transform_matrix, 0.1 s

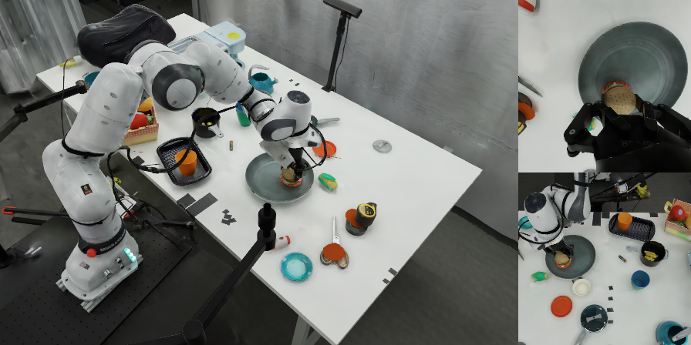R 585 -257 55, 1 3 -100, 27 96 3, 66. Camera -273 -717 1110, 56 39 -74, 57 -82 0
matrix: -0.963 0.268 0.008 0.585 0.268 0.963 0.025 -0.257 -0.001 0.026 -1.000 0.055; gripper: 0.066

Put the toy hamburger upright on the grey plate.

matrix: -0.958 0.286 0.000 0.586 0.286 0.958 -0.001 -0.259 0.000 -0.001 -1.000 0.052; gripper: 0.026
